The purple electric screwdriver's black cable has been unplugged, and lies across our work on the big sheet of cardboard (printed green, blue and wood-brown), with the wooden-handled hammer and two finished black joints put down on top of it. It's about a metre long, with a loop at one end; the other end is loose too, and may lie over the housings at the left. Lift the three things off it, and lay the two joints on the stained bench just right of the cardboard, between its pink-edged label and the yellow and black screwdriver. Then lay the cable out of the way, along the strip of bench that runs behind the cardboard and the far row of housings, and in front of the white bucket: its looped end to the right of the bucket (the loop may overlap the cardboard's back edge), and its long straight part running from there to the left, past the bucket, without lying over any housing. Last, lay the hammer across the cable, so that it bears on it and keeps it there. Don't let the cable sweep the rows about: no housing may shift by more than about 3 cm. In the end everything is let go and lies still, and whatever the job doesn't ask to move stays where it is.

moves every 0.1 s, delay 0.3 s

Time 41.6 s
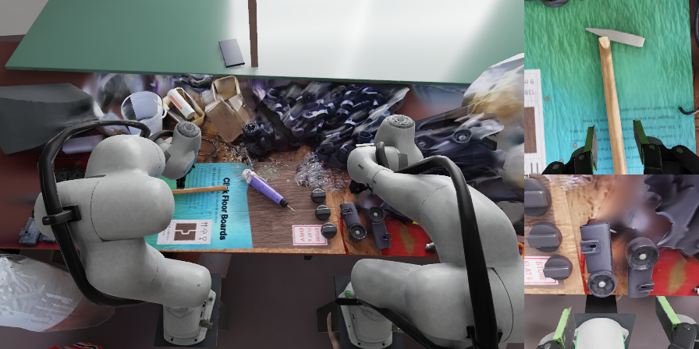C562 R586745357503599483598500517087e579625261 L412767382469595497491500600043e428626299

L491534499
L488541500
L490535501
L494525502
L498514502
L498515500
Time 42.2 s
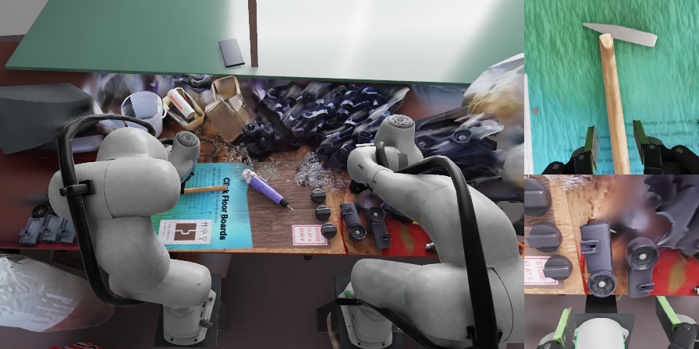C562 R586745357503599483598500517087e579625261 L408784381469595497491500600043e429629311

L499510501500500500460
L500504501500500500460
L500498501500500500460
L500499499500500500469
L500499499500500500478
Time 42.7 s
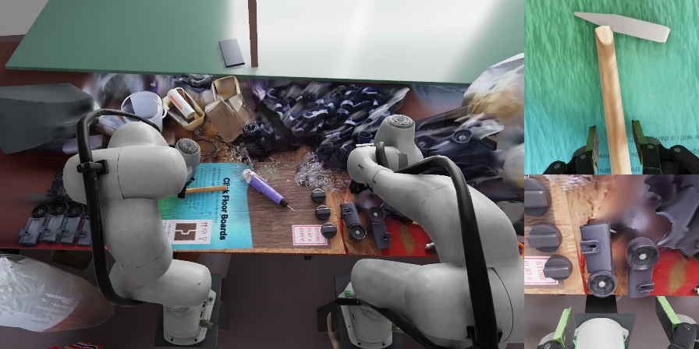C562 R586745357503599483598500517087e579625261 L407789382469595497491500600026e429633318

L500499499500500500480
L500499499500500500480
L500499500500500500480
hold
hold
L499489501
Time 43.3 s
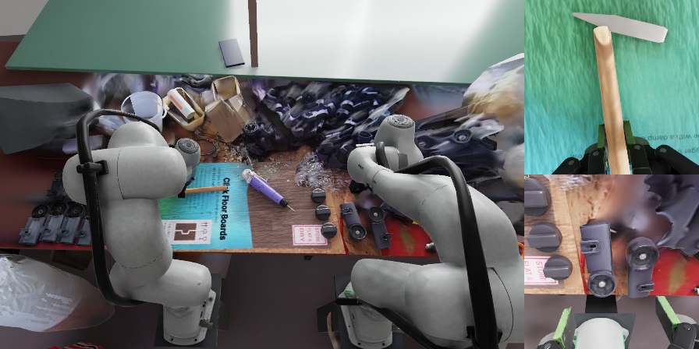C562 R586745357503599483598500517087e579625261 L407789381469595497491500600021e429631315

L499480500
L496461502
L493451504
L489460508499511500490
L486478508499522500490
L487495509500528500490
L486495510501531500490
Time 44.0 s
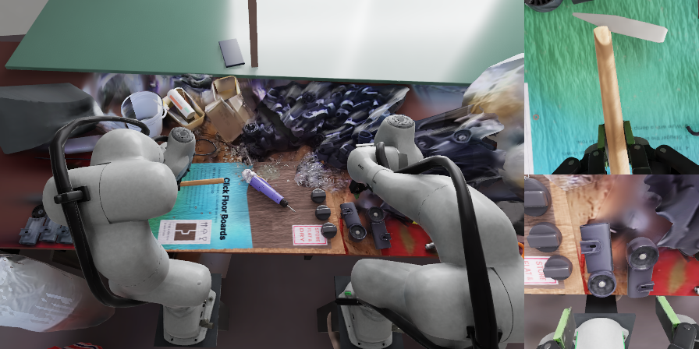C562 R586745357503599483598500517087e579625261 L404770384469595500502501600021e427627303

L486494511501532500490
L485496511501531500490
L483499512500531500490
L482500514500531500490
L483502514500531499490
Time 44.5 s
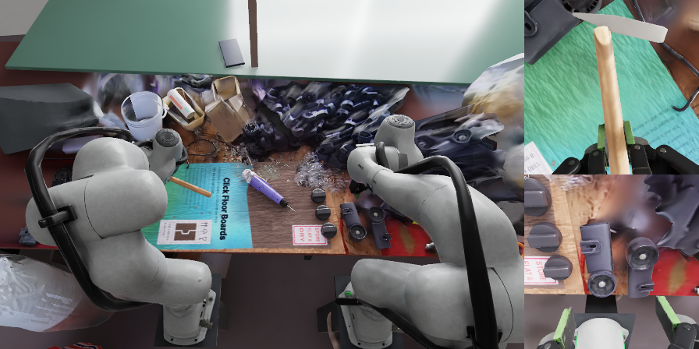C562 R586745357503599483598500517087e579625261 L397767389474595517556501583021e424626299

L484502515501531499490
L485503514501533499490
L484503515501536499490
L484504515501536500490
L486505513501533500490e496506516
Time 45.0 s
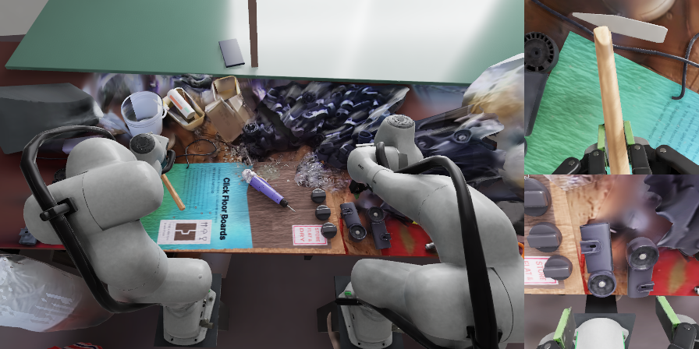C562 R586745357503599483598500517087e579625261 L390768394485595526587500548021e422627302

L485507514501539500490e493507517
L484519522501532500490e485514533
L483530532502524499490e478522545
L487541536502515499490e474528553
L493546535502507499490e474532553
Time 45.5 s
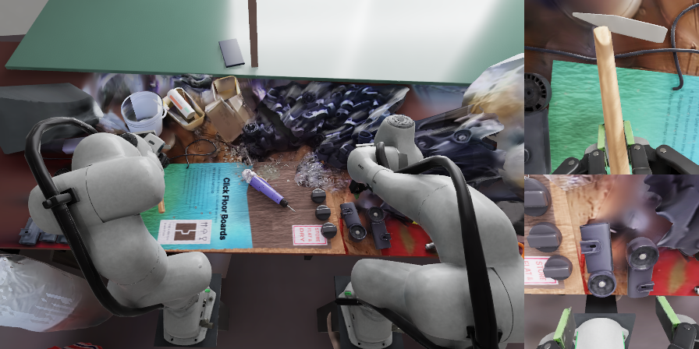C562 R586745357503599483598500517087e579625261 L386769398493596529598501519021e420630309

L497533521
L500512508
L499505502
L500511502
L500508503
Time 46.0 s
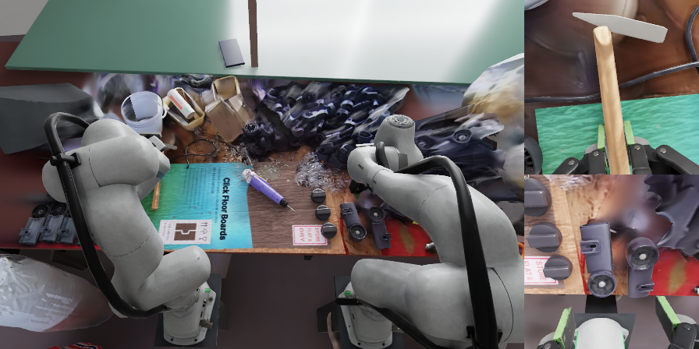C562 R586745357503599483598500517087e579625261 L383785409498595531600500506021e412640325

L500502503
L500499502500500500519
L500501501500500499519
L500500501500500500519
L500501499500500499512
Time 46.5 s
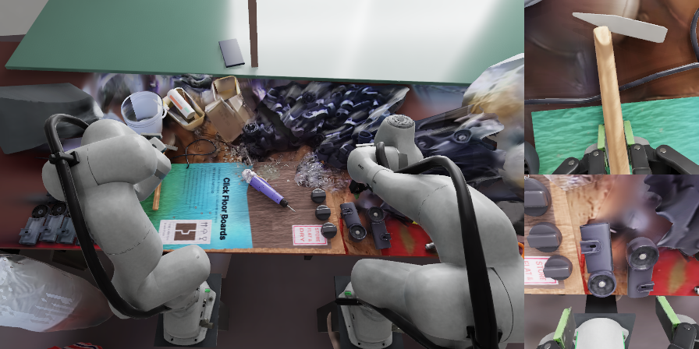C562 R586745357503599483598500517087e579625261 L383788410498595531600500506024e410641326

hold
hold
hold
hold
hold
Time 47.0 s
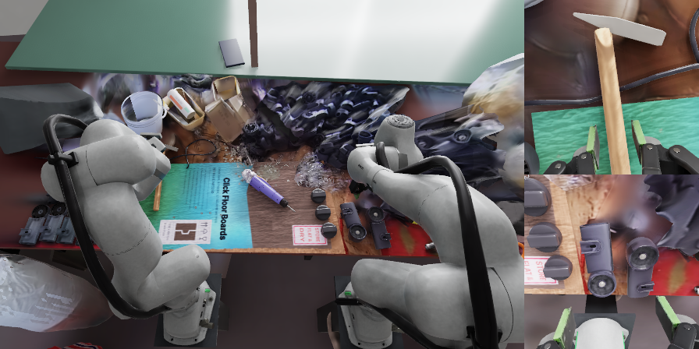C562 R586745357503599483598500517087e579625261 L382788409498595531600500506040e411640325

hold
L500492499
L500483497
L500465491
L501454486
L502445479501500500512
L502444474504500501512
L502445469506500501527
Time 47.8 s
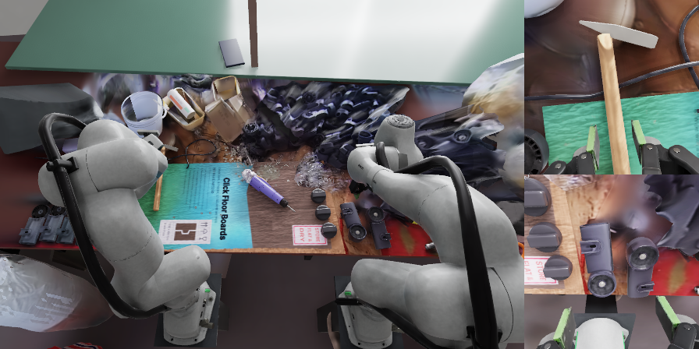C562 R586745357503599483598500517087e579625261 L382776407499595532600500506040e416634316

L502446467507500500517
L502451469506500499530
L502455472506500500521
L502469480504500500518
L501479485502500500509
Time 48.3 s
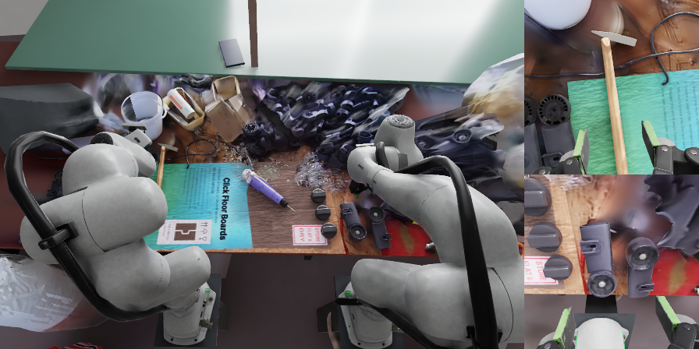C562 R586745357503599483598500517087e579625261 L383745393497590543600500506074e429624286

L500492493500500500505
L499497498
hold
hold
hold
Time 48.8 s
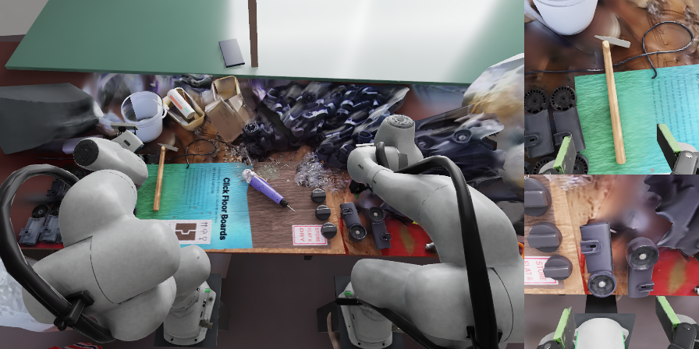C562 R586745357503599483598500517087e579625261 L384737388497589545600500506088e435624271

hold
hold
hold
hold
hold
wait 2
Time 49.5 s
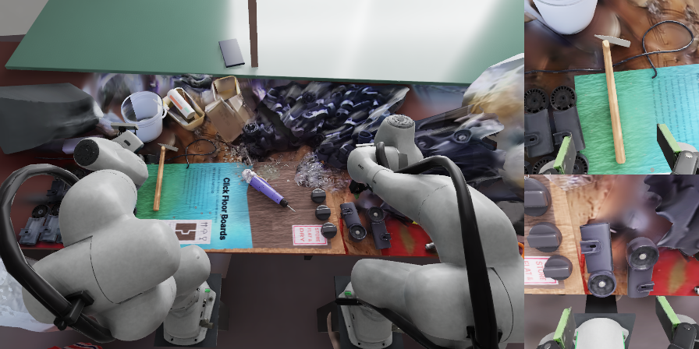C562 R586745357503599483598500517087e579625261 L384737388497589545600500506088e435624271

hold
hold
hold
hold
hold
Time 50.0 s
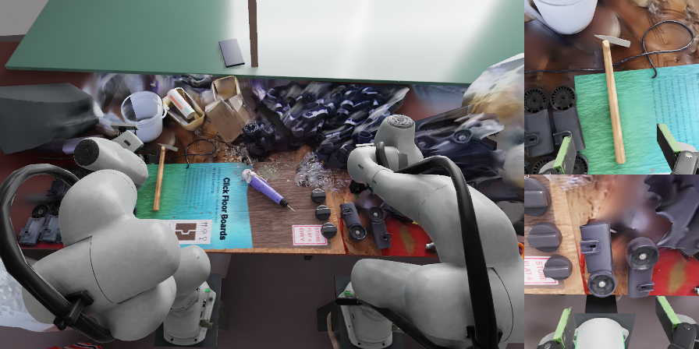C562 R586745357503599483598500517087e579625261 L384737388497589545600500506088e435624271

done
